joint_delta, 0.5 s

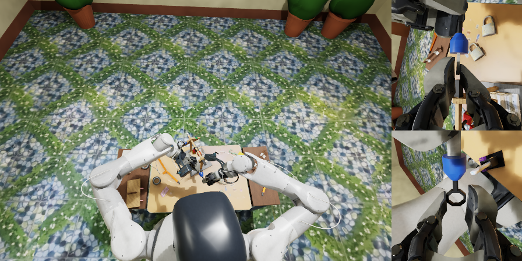R joints 4 -33 -11 -118 51 20 54, 288 -37 265, -20 71 -68, 29 -62 -73, 24. L joints 13 -52 2 -87 106 -32 58, 354 -1 266, -38 -78 -50, -39 62 -68, 4. Camera 40 28 1324, 46 -1 -89, 3 -100 2

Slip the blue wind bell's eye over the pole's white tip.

R500502500499500503496519 L500500499500500500500496
